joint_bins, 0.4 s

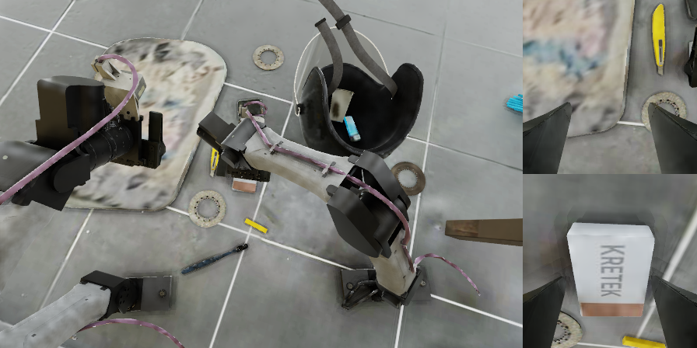R joints 50 128 99 -53 13 59, 290 25 22, 25 -4 -97, -17 -99 -1, 82. L joints -16 71 66 -45 -1 -1, 302 223 210, 62 -16 -76, -26 -97 0, 73. Camera 66 3 728, 30 -3 -95, -3 -100 2

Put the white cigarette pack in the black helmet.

128 128 129 127 128 127 186 128 128 128 128 128 128 218
